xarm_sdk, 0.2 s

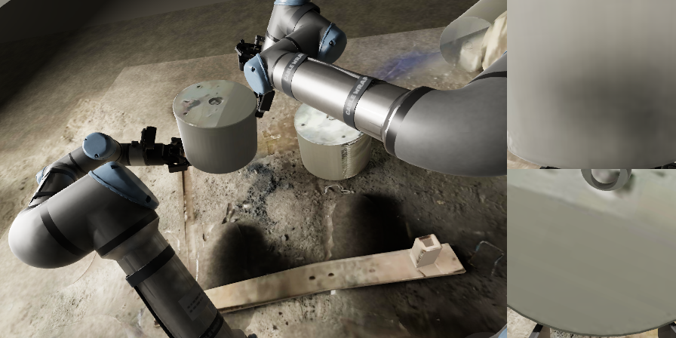R 698 19 291, 3 49 -87, 100 -8 -1, 88. L 707 250 165, -5 -94 -34, -100 6 0, 56. Camera -2 0 848, 65 9 -76, -15 -96 -24
right.set_servo_cartesian([698.3, 19.4, 291.1, -179.5, -29.4, 85.4])
right.set_gripper_position(850)
left.set_servo_cartesian([707.2, 249.6, 165.0, -179.8, -70.0, -93.4])
left.set_gripper_position(545)

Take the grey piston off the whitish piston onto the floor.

right.set_servo_cartesian([698.3, 42.6, 280.0, -179.7, -29.8, 85.8])
left.set_servo_cartesian([706.9, 268.4, 151.0, -180.5, -70.0, -93.0])
left.set_gripper_position(539)
